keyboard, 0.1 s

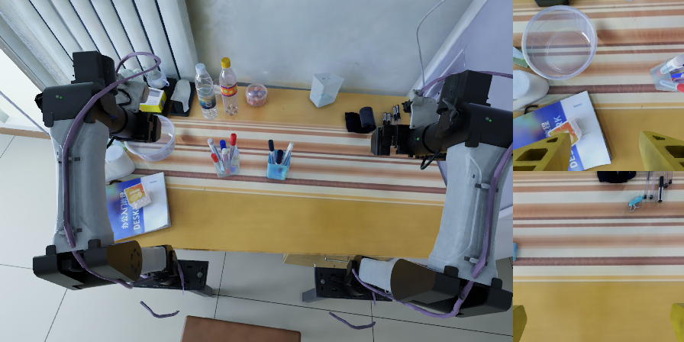R 340 524 346, 2 89 46, 100 1 -5, 94. L -266 528 388, 2 89 46, 100 1 -6, 46. Camera 826, 1 88 47, 100 -1 0

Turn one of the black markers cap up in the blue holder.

L> d20 f5 w2 e2 x22
